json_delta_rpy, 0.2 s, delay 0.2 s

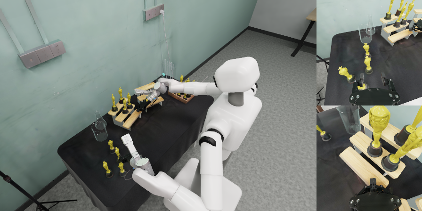R 627 55 92, 40 59 -70, 83 -56 1, 0. L 381 415 180, 80 -20 -57, -26 -97 -2, 51. Camera -118 752 1115, 45 -57 -69, -78 -62 0

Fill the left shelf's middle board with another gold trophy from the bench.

{"right": {"position": {"x": 0.5, "y": -0.5, "z": 0.5}}, "left": {"position": {"x": -7.5, "y": 12.7, "z": -8.1}, "rotation": {"roll": -0.4, "pitch": -0.4, "yaw": 2.2}, "grip": 0.74}}
